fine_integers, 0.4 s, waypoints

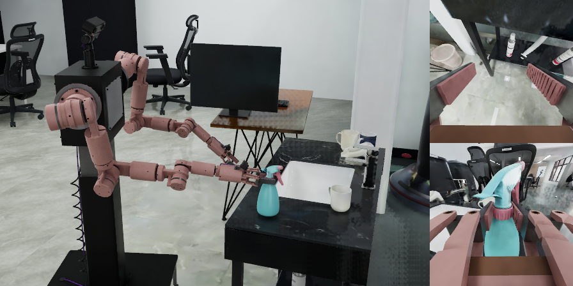R 717 -242 143, 99 -2 -13, -2 -100 0, 30. L 574 439 -93, 73 0 -68, 0 -100 0, 81. Base. Camera 646 -1944 902, -7 94 -34, 100 8 0
71726,-24215,14346,23481,-204,20702,3005,57435,43941,-9252,28740,11,12577,8140,0,0,0

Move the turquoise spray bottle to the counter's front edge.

71670,-24270,13230,23494,-195,20702,0,57443,43958,-9238,28740,-8,12588,8140,-7,3,-5
